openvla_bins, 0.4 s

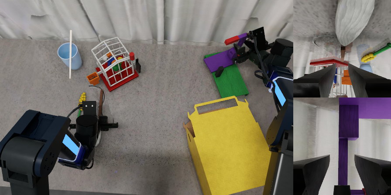R 369 -210 905, -34 -61 72, -92 37 -13, 41. L -185 68 873, 1 -44 90, -100 2 2, 25. Camera 873, -2 -39 -92

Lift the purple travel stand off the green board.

128 128 128 128 127 129 0 128 128 128 128 128 128 77
